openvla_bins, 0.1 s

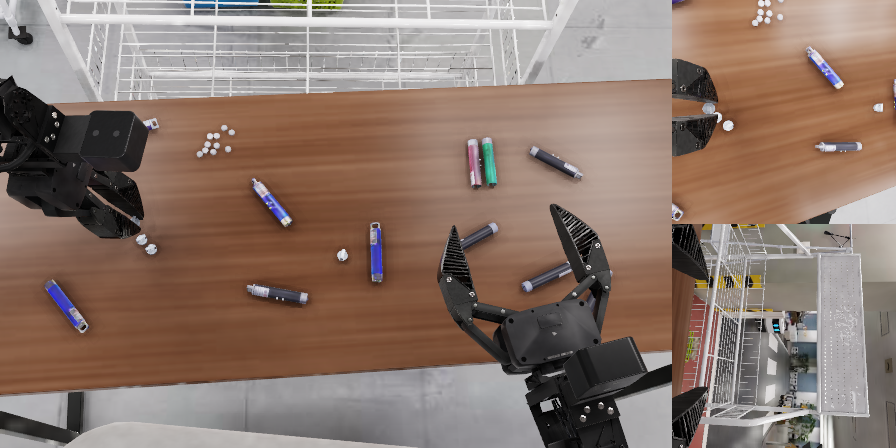R 158 -23 733, -24 -91 35, 97 -21 11, 98. L -232 -4 857, 32 38 87, -15 93 -35, 11. Camera 901, 5 -34 -94

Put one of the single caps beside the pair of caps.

128 128 128 128 128 128 255 125 130 128 127 132 137 0
